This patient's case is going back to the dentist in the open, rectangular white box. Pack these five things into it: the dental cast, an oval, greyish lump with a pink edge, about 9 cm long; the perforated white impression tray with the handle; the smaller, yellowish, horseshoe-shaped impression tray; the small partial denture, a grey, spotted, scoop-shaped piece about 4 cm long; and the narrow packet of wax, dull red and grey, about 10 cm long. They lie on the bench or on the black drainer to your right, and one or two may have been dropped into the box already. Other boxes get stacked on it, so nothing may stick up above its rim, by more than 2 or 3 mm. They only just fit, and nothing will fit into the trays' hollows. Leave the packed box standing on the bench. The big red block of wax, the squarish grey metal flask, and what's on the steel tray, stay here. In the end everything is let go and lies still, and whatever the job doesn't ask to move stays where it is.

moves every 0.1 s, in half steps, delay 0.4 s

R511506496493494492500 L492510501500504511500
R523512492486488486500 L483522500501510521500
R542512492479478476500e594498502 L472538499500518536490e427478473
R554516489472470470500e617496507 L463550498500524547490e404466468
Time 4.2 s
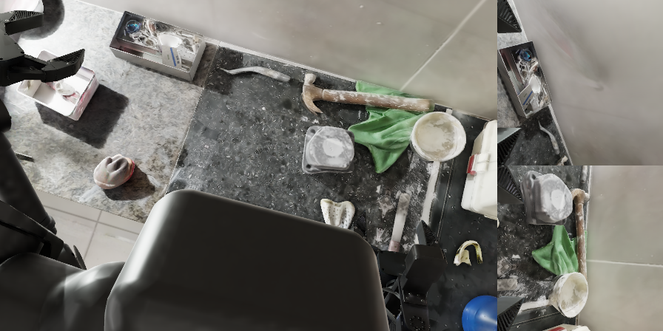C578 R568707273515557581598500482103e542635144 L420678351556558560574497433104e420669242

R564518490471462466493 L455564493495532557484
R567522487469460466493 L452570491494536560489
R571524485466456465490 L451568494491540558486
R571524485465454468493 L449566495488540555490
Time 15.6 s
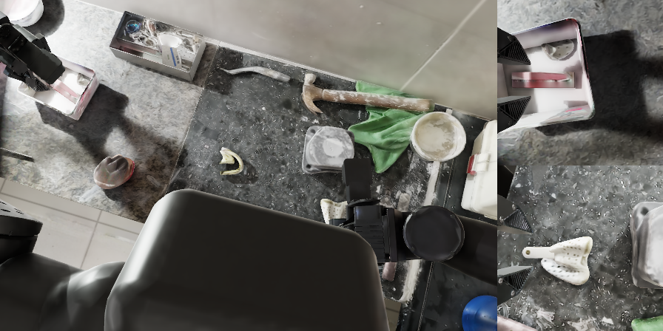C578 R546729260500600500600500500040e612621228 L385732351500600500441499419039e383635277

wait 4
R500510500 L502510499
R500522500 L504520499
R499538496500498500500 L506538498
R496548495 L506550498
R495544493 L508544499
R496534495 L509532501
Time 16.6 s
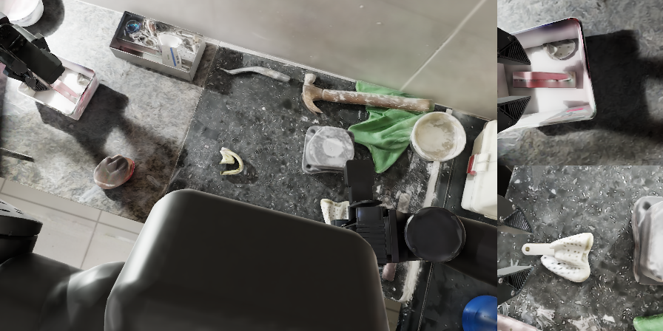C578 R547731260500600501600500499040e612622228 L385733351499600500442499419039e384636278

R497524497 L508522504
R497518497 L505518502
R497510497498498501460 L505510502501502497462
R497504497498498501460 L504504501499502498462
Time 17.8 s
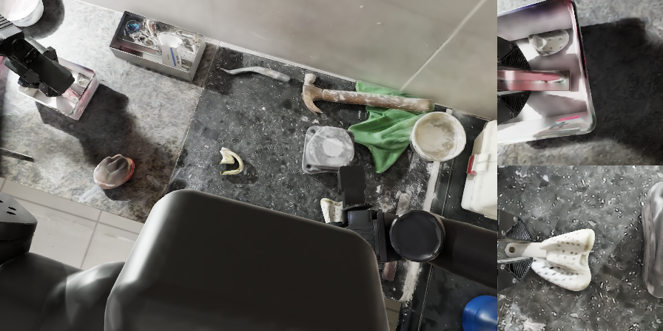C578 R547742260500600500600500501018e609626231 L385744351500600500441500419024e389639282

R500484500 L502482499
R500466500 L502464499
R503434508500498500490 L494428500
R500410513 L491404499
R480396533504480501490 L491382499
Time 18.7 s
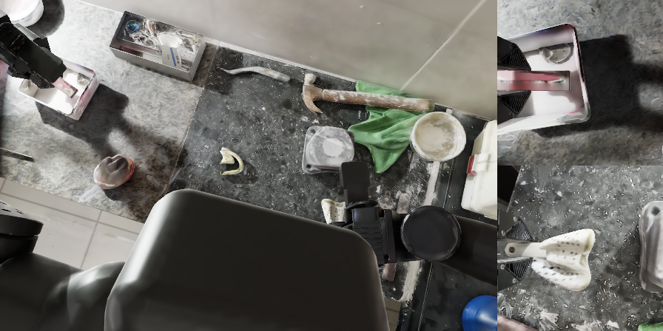C578 R545725259500600498600500507018e610620233 L387725351501600499442500419024e381635274

R422508572504436501490e404482623 L628548448499464496490
R436544565504442499490 L622562456501468496490
R442576557503450497490 L617574460500472494490
R465588527501470497490 L584580474499480496490
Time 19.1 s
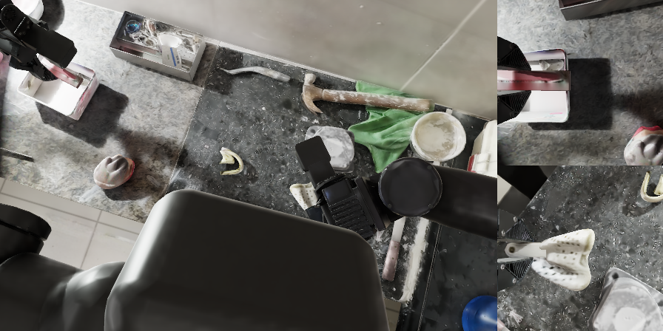C578 R530716270499600499588501548018e601617250 L401717347499600501459500409024e379637266

R481584507499488498490 L559578486499488496490
R499568498 L524564496499494498490
R499548496 L510548499
R502532499 L501530502
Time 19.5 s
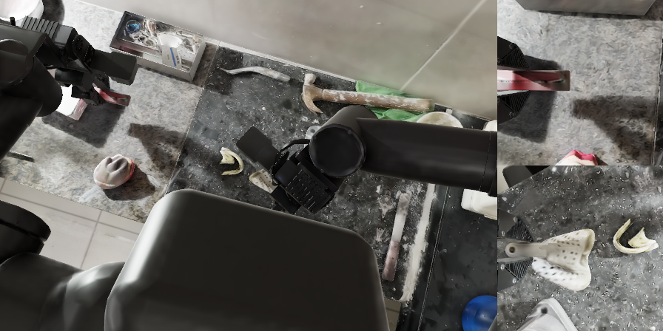C578 R519727281500600502568499574018e585618266 L419730340500600501478501403025e387649261

R499522498 L501520502
R500512500 L499508503
R502504499
hold
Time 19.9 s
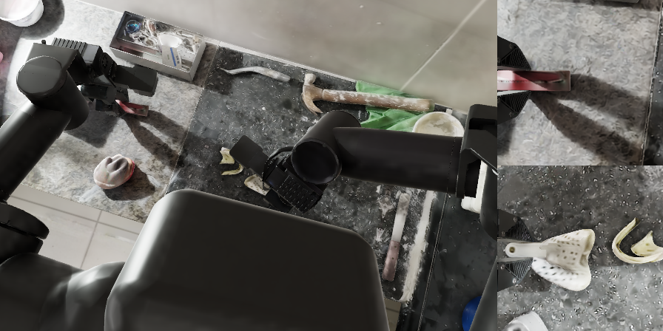C578 R518740281501600501565499576018e579625267 L424743338501600500481500402025e394655260

hold
hold
hold
R501500502500500500514 L501498502500500500515
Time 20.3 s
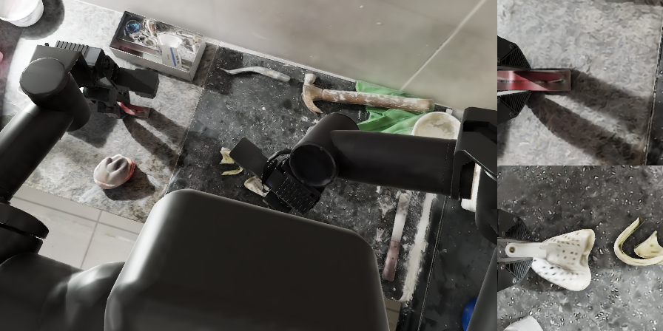C578 R518741281501600501565499576018e578626267 L424744338501600500481500402025e395655261

R501500502500500500514 L501498502500500500515
R501500502500500500512 L500500500500500500513
R501500502500500500505 L500500500500500500506
hold
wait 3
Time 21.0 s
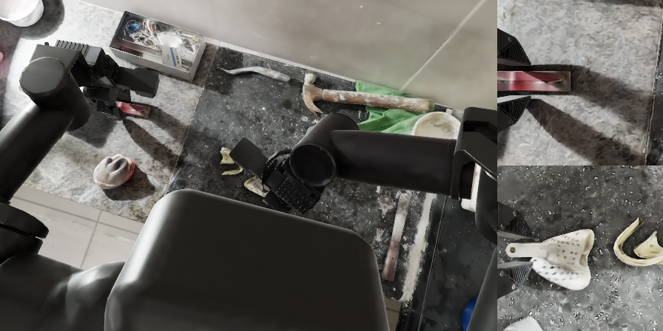C578 R518741281500600501565499576030e578626267 L424744339501600501481501402038e395655261

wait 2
R500484500 L500484500
R500466500 L500470500
R501432502 L498440501
R501406504 L497418499
R548412498506500504513 L494414472503484497510
R593432486511500507513 L494422441504470492510
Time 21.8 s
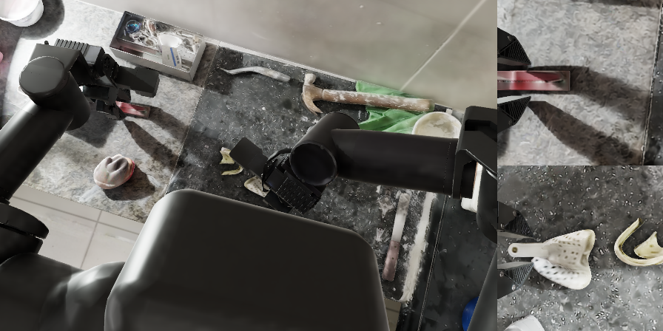C578 R518738281501600501565499576030e580623267 L425741339501600501481501402038e393654260

R626456472511502507522 L493464396502456489523
R626470468512500509516 L493498373503446484519e494500364
R631478462511502507524 L495518362498446482527e508496357
R628480461509502507517 L492518369497448484519
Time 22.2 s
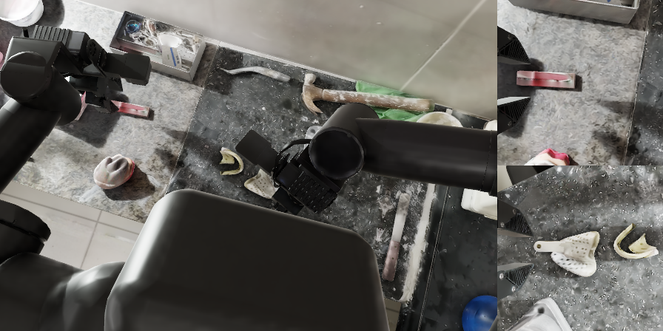C578 R524723280499600503565498576036e589616263 L424726336503600502489502401043e390652255

R623480463509502507522 L492522395495458487520
R617480465511504507515 L494526413496466489512
R609484465509504507521 L495524449497478492509
R604488465507504508515 L499524467496488495500
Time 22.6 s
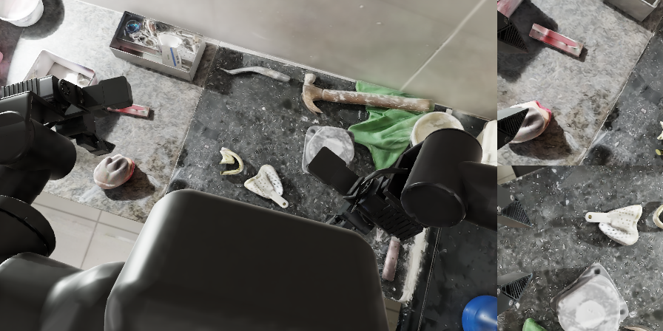C578 R550718275493599512564495577060e611607238 L423723314512599508526504403070e390652232

R589496470508504506517 L496514489
R577504472506506504511 L498506494
R550514480503504503508
R529520487
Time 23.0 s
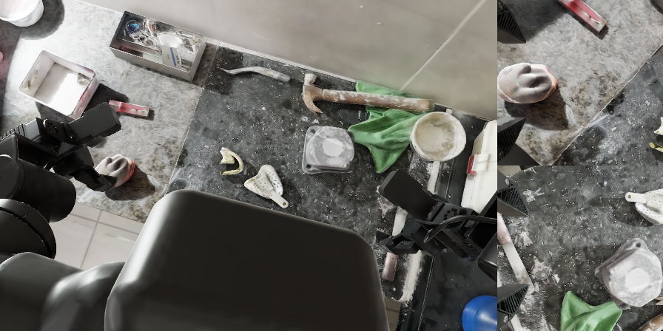C578 R577714268487597520564493577086e619601203 L423728300517598509545500411087e396652215

R507514489
R502506493
R499502496
R499502496
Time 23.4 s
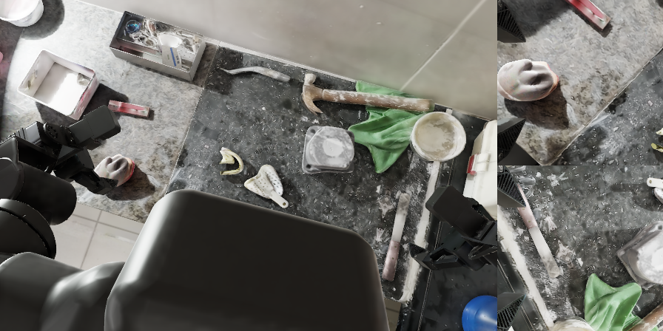C578 R588715266486596524565490575097e617600188 L423729299517598508546500411088e397652214

R499502496
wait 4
L500516500500496500500
L501530497500494500500
L506548498
L506558498500498500500
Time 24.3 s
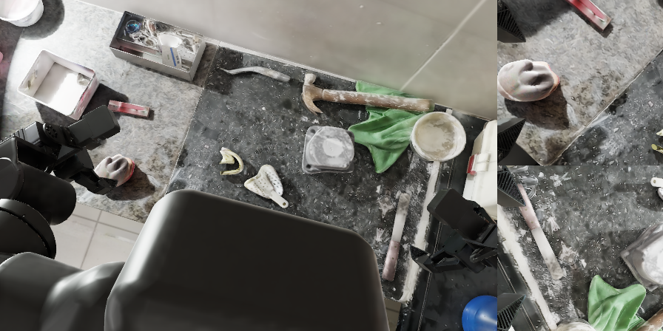C578 R588716265486596524566491575098e617600187 L422729299517598509546500411088e398652213

L506556498
L508548497
L504532501e494502513
L504522501e488498513
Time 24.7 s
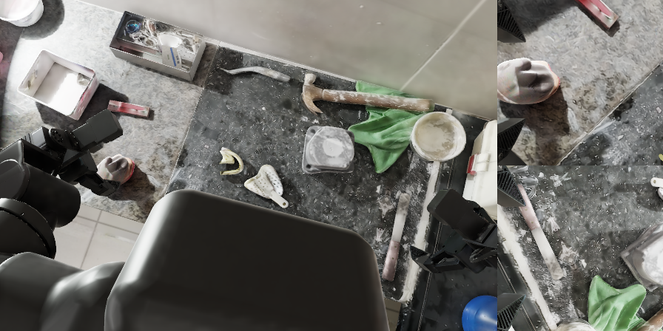C578 R588716265486596524566491575098e617600187 L422736299516598510549500413088e400653213

L501510502500500500460
L502504499500500500460
L501500502500500500460
L503500501500500500460
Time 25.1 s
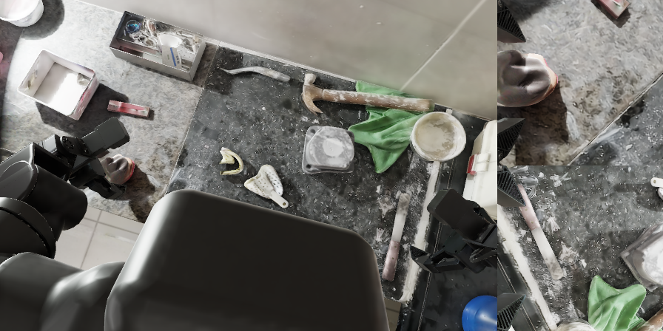C578 R588716265486596524566491575098e617600187 L422745299516598510549500413088e401655214

L503500501500500500460
L503500501500500500460
hold
hold
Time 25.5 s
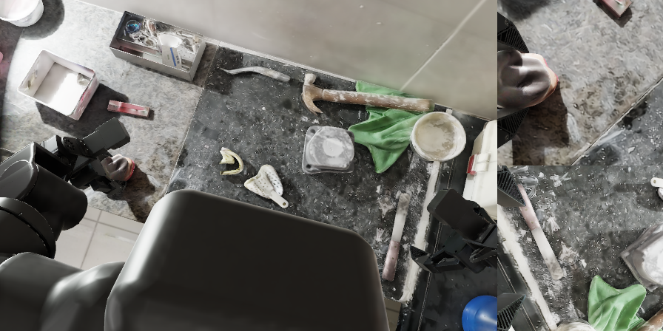C578 R588716265486596524566491575098e617600187 L422746299516598510550500413064e401655215

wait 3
L500480500
L500462500
L491426510501498502490
L481400517502496506490
L455404558509486514490
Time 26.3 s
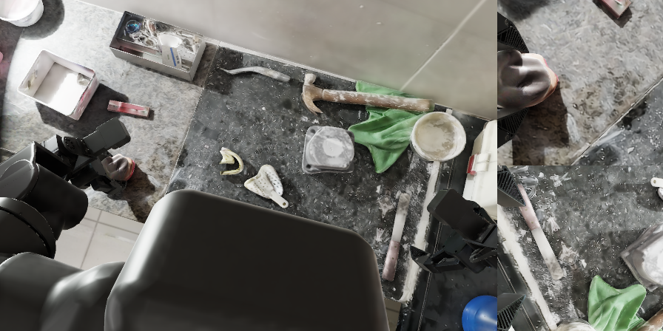C578 R588716265486596524566491575098e617600187 L423745299517598509550500413064e400654215

L433420587513476519490
L424450614516470522490
L422474626519470523490
L420490626520468520490
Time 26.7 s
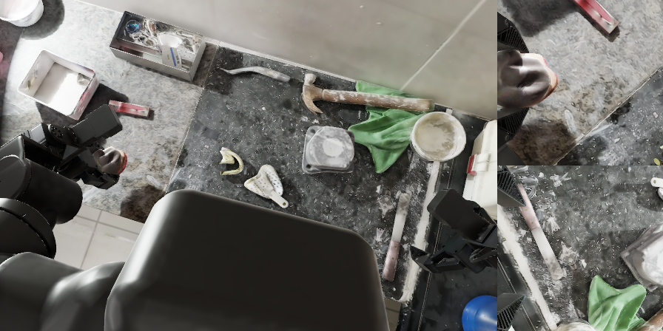C578 R588716265486596524566491575098e617600187 L420731301514599510553501415064e397653217

L418488627523468522490
L420490620524468519490
L423492619525468517490e570538573
L435498598521472512490e575534560
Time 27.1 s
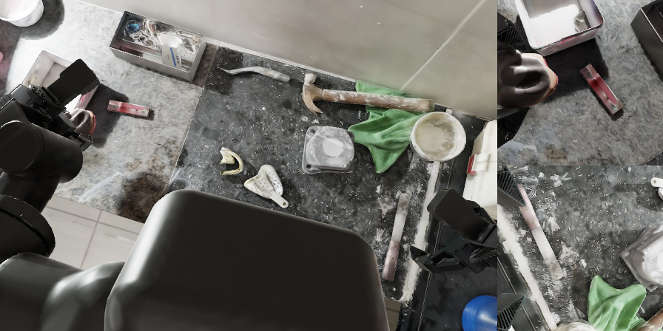C578 R588716265486596524566491575098e617600187 L404723322494598521568519430064e396657232

L452504579517478507490
L468508552512486504490
L481510530508490504490
L491506512
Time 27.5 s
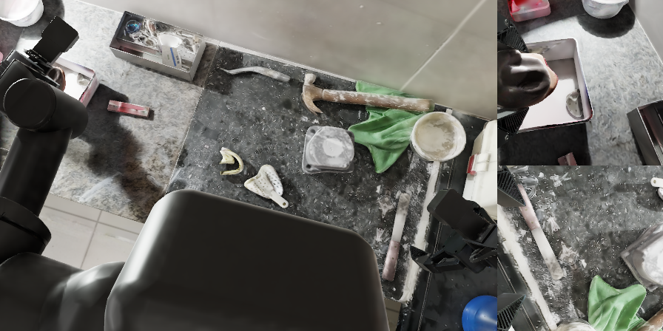C578 R588716265486596524566491575098e617600187 L386722347473590534578541453064e405663248

L498500505
L496498501
L496498501
L494498502
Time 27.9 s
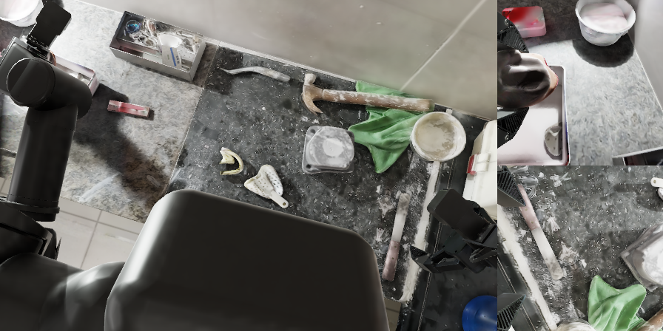C578 R588716265486596524566491575098e617600187 L381724354468587536580546461064e412666253

L494498500
L496498501
hold
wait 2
L500510500
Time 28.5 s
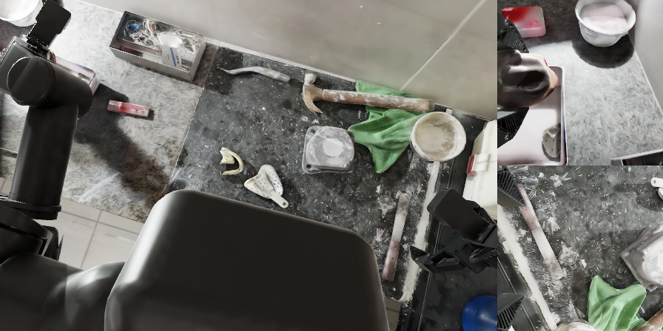C578 R588716265486596524566491575098e617600187 L381724354468587537580546461064e413666254

L500522500
L501538497
L501546497
L503550497
L503550497
L502540499e502500506
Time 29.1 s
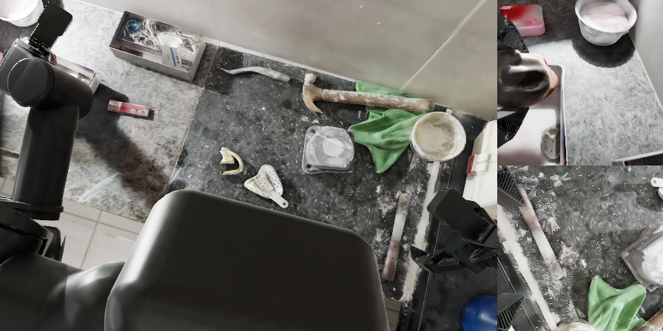C578 R588716265486596524566491575098e617600187 L381727355467587537579547461064e414666254

L501532497e494498506
L498520501
L499516498
L502508499
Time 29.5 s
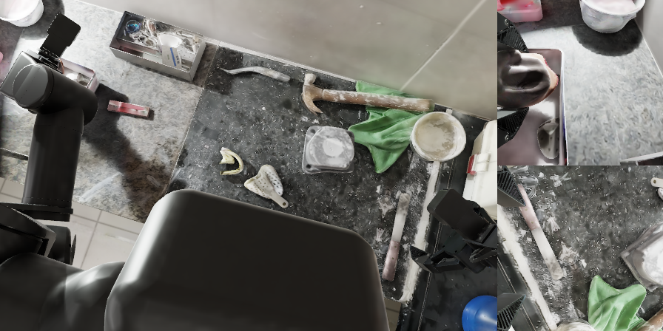C578 R588716265486596524566491575098e617600187 L381737355468587537580546461064e417667253

L502504499
hold
hold
L502500499499498498514
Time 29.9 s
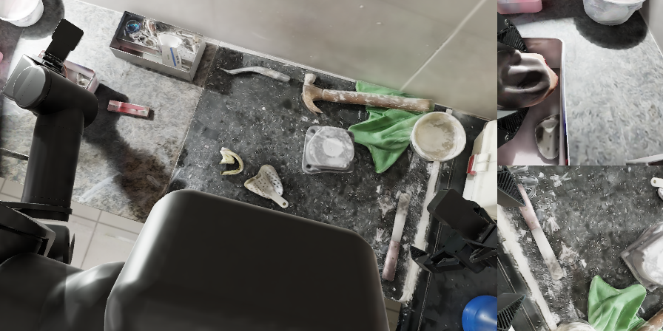C578 R588716265486596524566491575098e617600187 L381741354467587537580546461064e417667254

L502500499499498498507
L500502500500500500505
hold
L501504497
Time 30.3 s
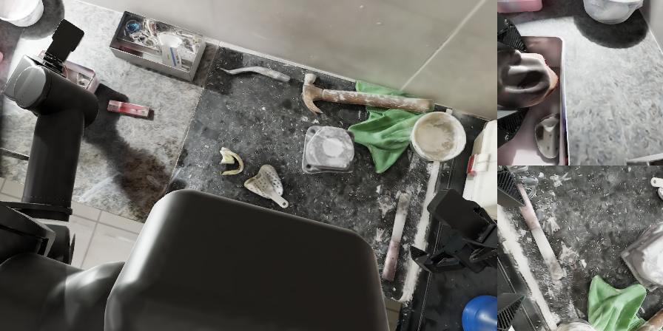C578 R588716265486596524566491575098e617600187 L381741354467587537580546461064e417667254

L501502497
L507490495
L514476493
L515446495
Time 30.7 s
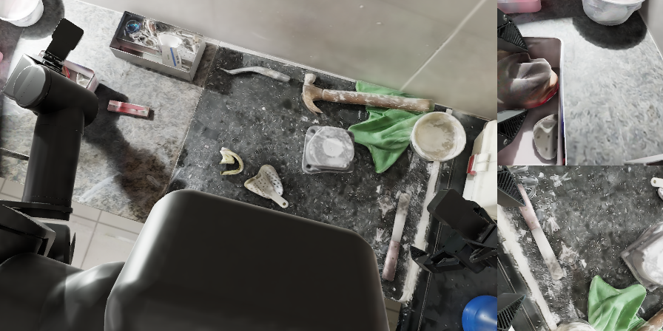C578 R588716265486596524566491575098e617600187 L381741355467587537580546462070e417667254

L511426496
L521410494495512504500
L536408487487524507500
L560442477479542514500
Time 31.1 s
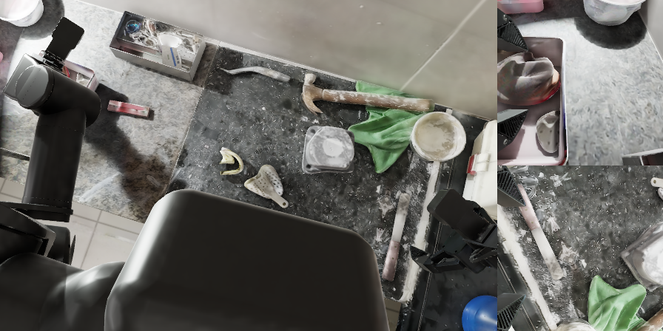C578 R588716265486596524566491575098e617600187 L383736353468588536581545462070e415666253

L579480465472556516500
L589506453469562513500e459478491
L586506456471562513500e471482491
L588512449472558510500
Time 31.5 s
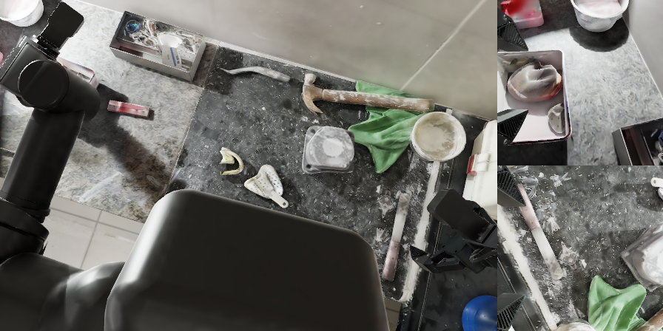C578 R588716265486596524566491575098e617600187 L390721350470589533575543450070e406663253

L588506456474560509500
L588506456473562508500
L589504458475562507500
L590504460476562504500
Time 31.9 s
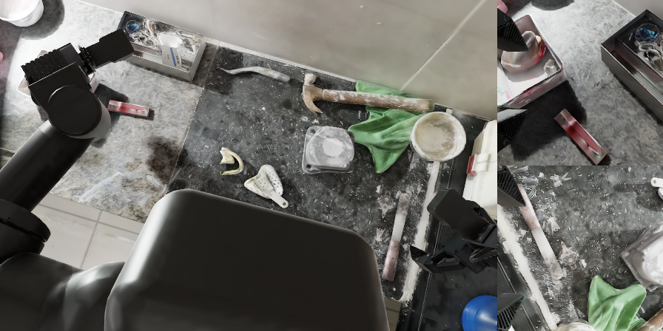C578 R588716265486596524566491575098e617600187 L411721340476594524538532413070e396657254

L592504459477564502500
L590502461478564499500e489480540
L590502461478562499500e495482546
L590500466482562498500
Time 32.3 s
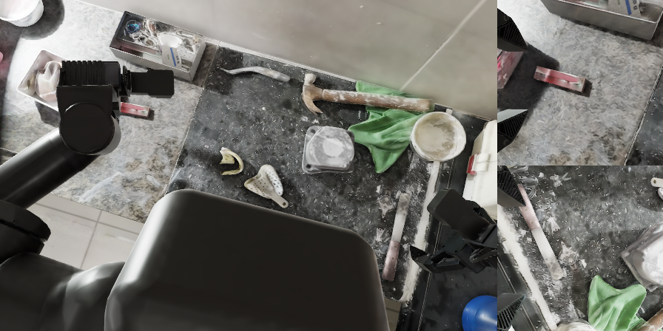C578 R588716264486596524566491575098e617600187 L430723330481597514494513401070e391653258

L592502465482564496500
L591502463483564493504
L592502465484562491500
L594504465485562488500
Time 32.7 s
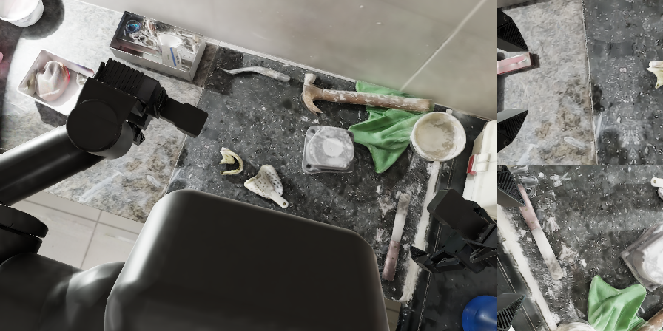C578 R588716264486596524566491575098e617600187 L449725321487599505450498413070e391651265

L595504464485562488500e541500555
L592504467488560489500e546498558
L586504474492558488500
L573510478492546488500
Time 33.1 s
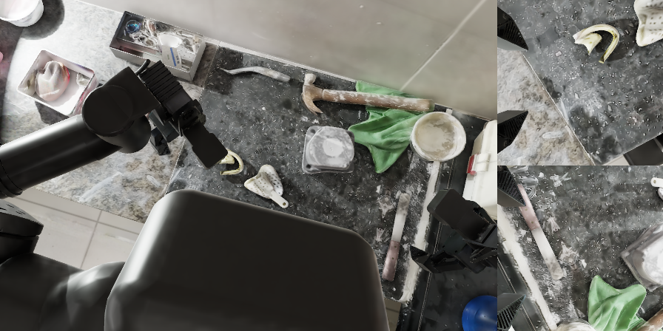C578 R588716264486596524566491575098e617600187 L465726312493600497419492441073e396651272

L561516480492538490500
L538520488495524493500
L522522496499512496500
L508514499e505492515
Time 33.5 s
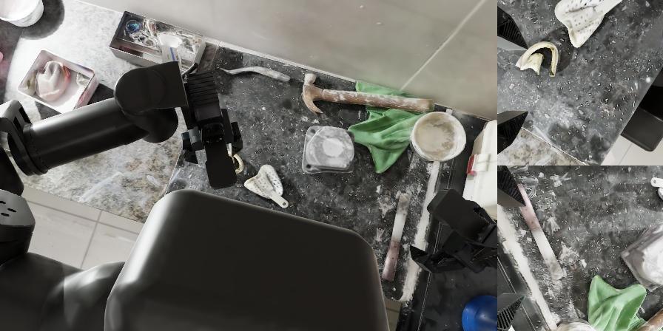C578 R588716264486596524566491575098e617600187 L484728303499599488401497484073e405652281

L504504499e500492513
L498498505
hold
hold
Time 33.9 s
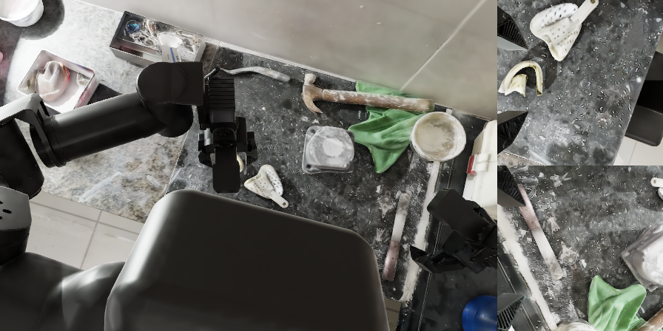C578 R588716264486596524566491575098e617600187 L490732301501599485400500496073e410653284

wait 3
L503512501
L504522501500498500500
L503538501
L504550499
L501546496
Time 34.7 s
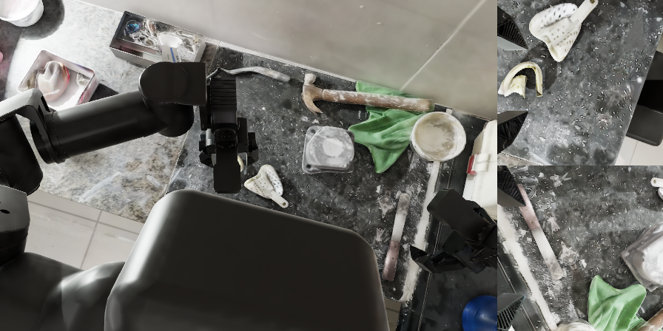C578 R588716264486596524566491575098e617600187 L490732302501599486400500496073e411652285

L501536496
L501524497
L499518498
L501510497500498500460
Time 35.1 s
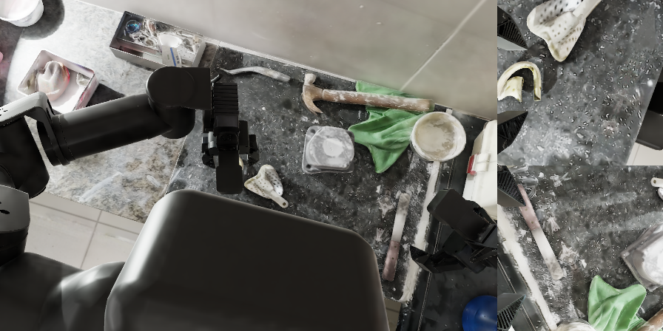C578 R588716264486596524566491575098e617600187 L490739302501599486400500495073e413653285

L501506497500498500460
L501502497500500500460
L502502499500500500460
L502502499500500500460
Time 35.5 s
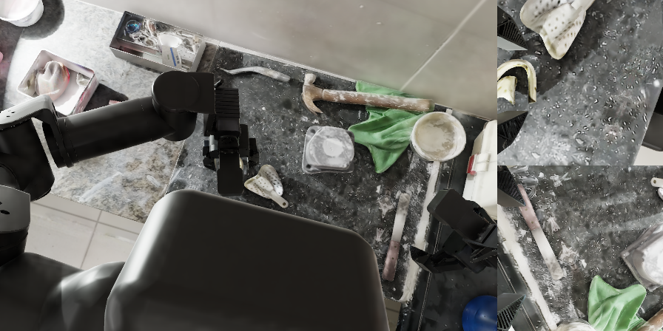C578 R588716264486596524566491575098e617600187 L490744302500599486400500495066e414654285

L502502499500500500460
L499502498
hold
hold
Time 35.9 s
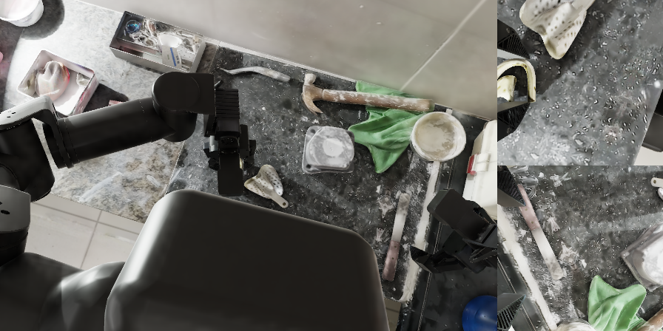C578 R588716264486596524566491575098e617600187 L490744302501599486400500494052e414654284

hold
L499484498
L499466498
L492432507500496500490
L483410512500494500490
L447412530500478500490
L411426542496462501490
L380458551496454506490
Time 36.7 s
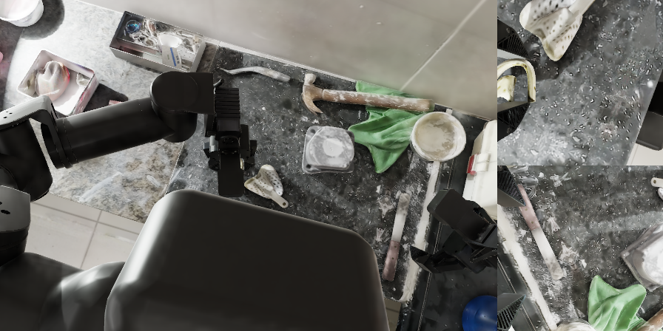C578 R588716264486596524566491575098e617600187 L490738301500599485400499494052e411653284

L373484554494452506490
L368496551492450507490
L365498557493450509490
L367498556493450509490
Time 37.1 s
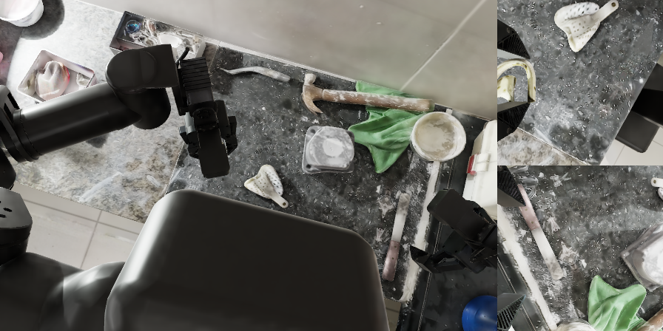C578 R588716264486596524566491575098e617600187 L476723309503599483404498471052e398646283

L367498556493450511490
L366498554493450511490
L368498553491450510490
L369496555491450510490
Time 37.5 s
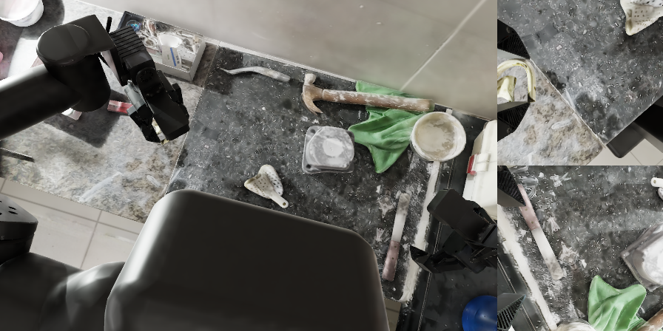C578 R588716264486596524566491575098e617600187 L454723318506598479418493443052e386637279

L371496556491450512490
L379496554491452512490
L387496553493454509490
L411498547494462506490
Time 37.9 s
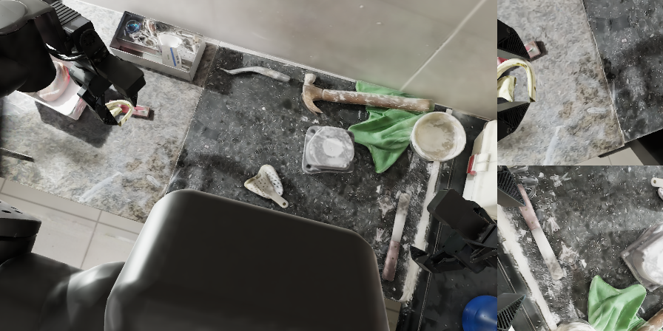C578 R588716264486596524566491575098e617600187 L428723329508597475444484419052e379629278

L431502539495470504490e523522517
L461508529499480503490
L481512519500488500490
L495506510
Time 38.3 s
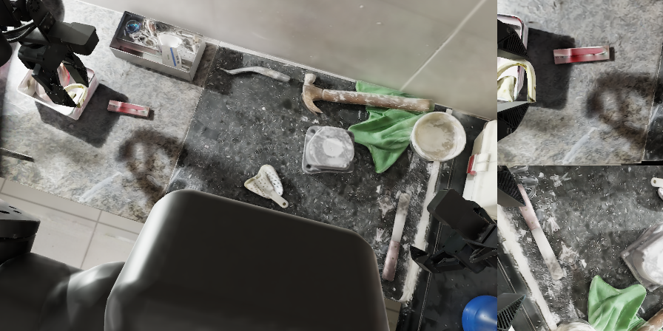C578 R588716264486596524566491575098e617600187 L401723339509595471479474406052e380628280

L502498506
L505496502
L504496501
L503496501
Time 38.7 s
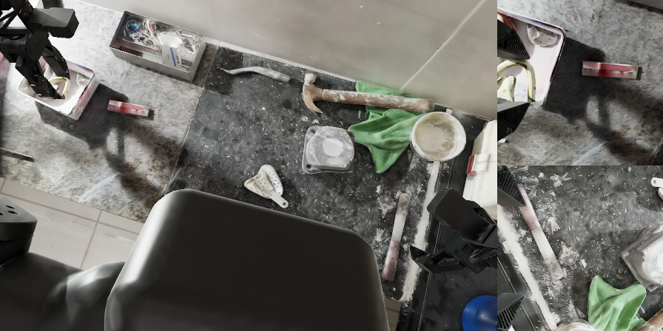C578 R588716264486596524566491575098e617600187 L394725342511595471488472405052e383630282

hold
hold
hold
hold
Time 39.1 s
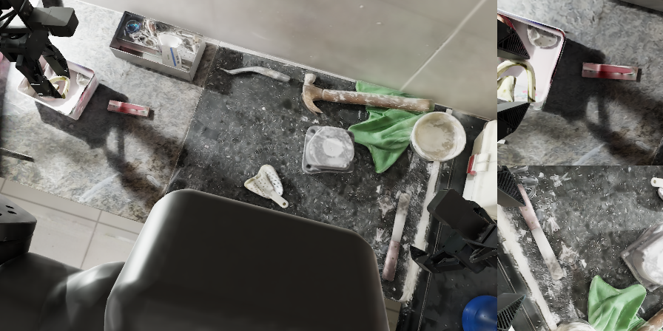C578 R588716264486596524566491575098e617600187 L395725343511595471488473405052e383631282

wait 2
L503512501
L503522503499498503490
L505538502
L505546502
L504548501
L504548501
L505540502
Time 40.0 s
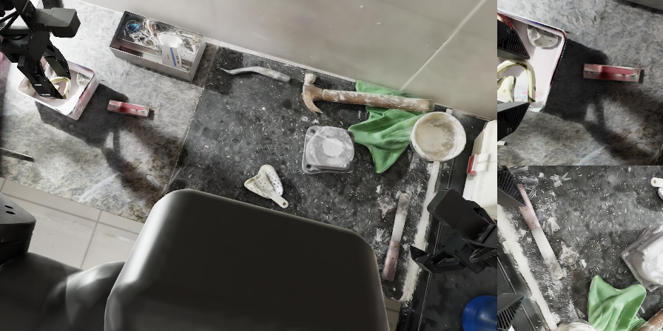C578 R588716264486596524566491575098e617600187 L394728343510595471489472405052e385632283

L505532502
L505522502
L504518501
L503512501
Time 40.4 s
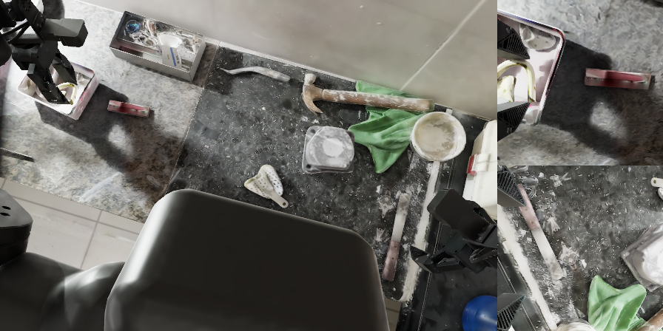C578 R588716264486596524566491575098e617600187 L394738343510595471489472405052e391636286

L503506501
hold
hold
hold
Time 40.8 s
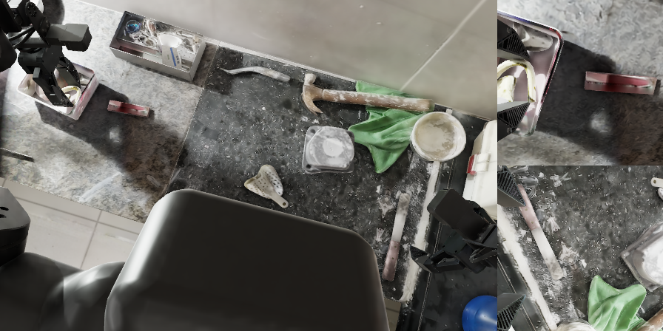C578 R588716264486596524566491575098e617600187 L395741343510595471489472405052e394638288

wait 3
L500500500500500500514
L500500500500500500507
L500500500500500500505
hold
